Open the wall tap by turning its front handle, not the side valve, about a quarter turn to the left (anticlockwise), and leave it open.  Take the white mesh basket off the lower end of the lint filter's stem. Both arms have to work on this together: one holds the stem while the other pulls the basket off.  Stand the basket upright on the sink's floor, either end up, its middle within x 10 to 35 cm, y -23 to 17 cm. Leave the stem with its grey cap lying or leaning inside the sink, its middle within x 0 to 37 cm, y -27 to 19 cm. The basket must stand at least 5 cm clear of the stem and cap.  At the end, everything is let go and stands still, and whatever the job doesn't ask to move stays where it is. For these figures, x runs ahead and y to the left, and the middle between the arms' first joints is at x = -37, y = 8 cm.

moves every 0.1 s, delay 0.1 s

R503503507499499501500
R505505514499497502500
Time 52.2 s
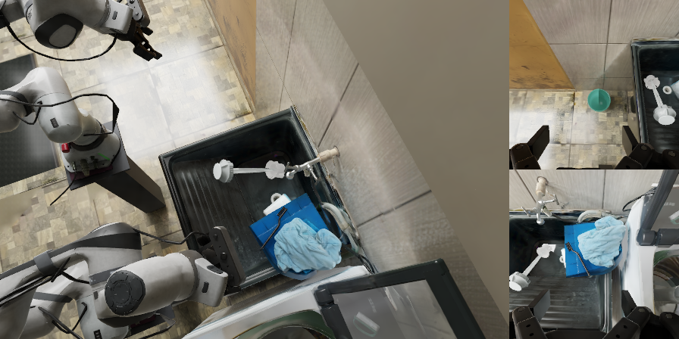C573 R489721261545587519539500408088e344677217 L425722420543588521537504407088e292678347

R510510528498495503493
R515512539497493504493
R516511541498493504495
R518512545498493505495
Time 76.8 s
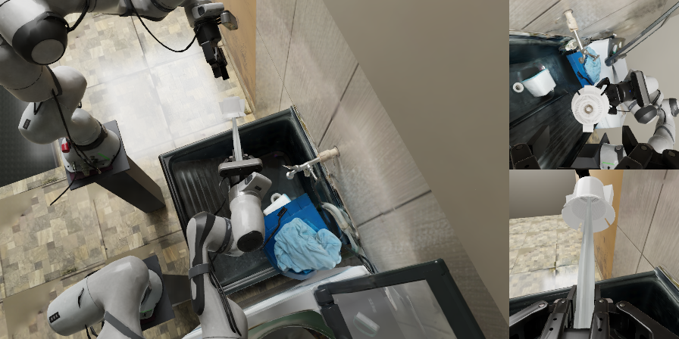C573 R486762348488548587599500513024e460717184 L476734395532542415482414452088e372653384

hold
L503504490
L507509482500501499500
L511515470
L514522463500500498500
L515525462
L513525464
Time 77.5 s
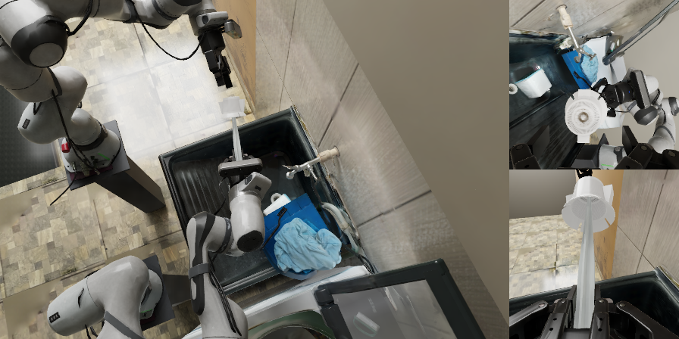C573 R486762348488548587599500513024e460717184 L479736387530540414480414453088e373653383

L510521471
L508517477
L505512487
L503508494
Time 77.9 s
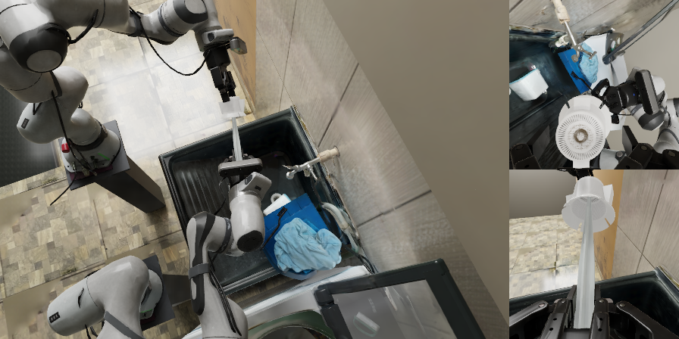C573 R486762348488548587599500513024e460717184 L482741378530540413480414453088e375653381

L501506499501498499460
L501505501501498499460
L500505501501498499460
L500506501501498500460
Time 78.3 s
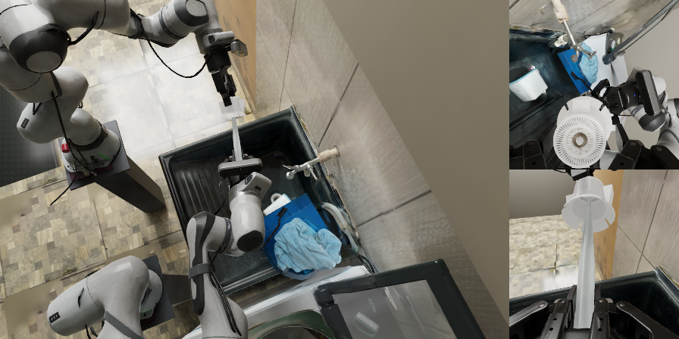C573 R486762348488548587599500513024e460717184 L483742377530540413480414453070e375653380

L500505500500498500460
L499502498500499500460
L499501498500499500460
L499500499500500500460
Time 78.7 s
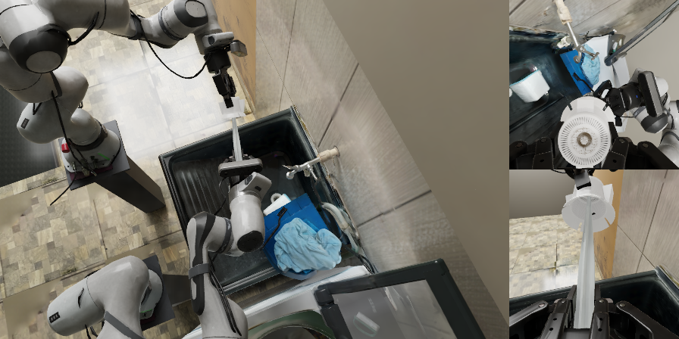C573 R486763348488548587599501513024e460717184 L483743377531540414480414452057e375653380

L499500499
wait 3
L499497505
L498494510
L497490517
L496488523
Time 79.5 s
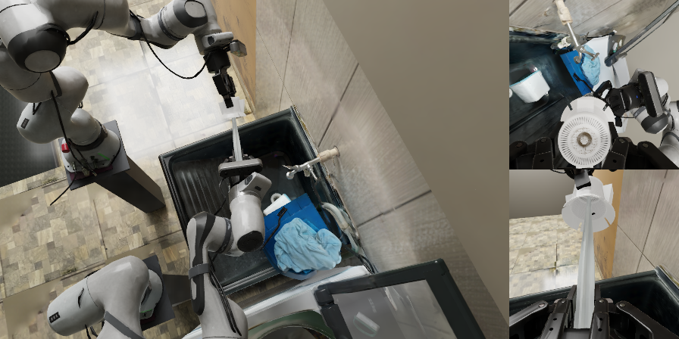C573 R486763348488548587599501513024e460717184 L483743377532540414480414452057e374653381

L495483533
R501503498 L494481540
R502506496 L495481542
R503510493 L496482544
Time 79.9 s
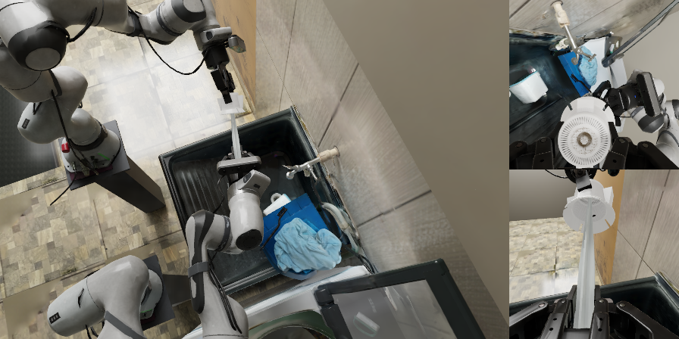C573 R485760350488546588599499514024e461717185 L482740380532539413479414454057e374653382

R504513491497501501490 L496484542
R503512492497500500490 L494488531501502503490
R501510494 L495492521501503504490
R498507497 L496495516501503504490
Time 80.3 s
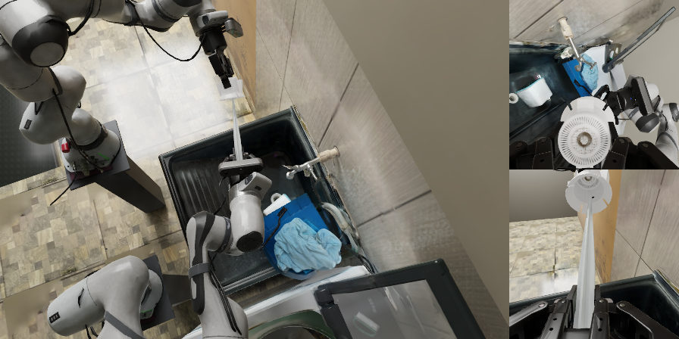C573 R487761349489546588599501512024e461717184 L482735390536538415478415453057e374653383

R498504499 L496495515502503504490
R498502500 L495495515501503504490
L494494516501503505490
L494495515501503505490
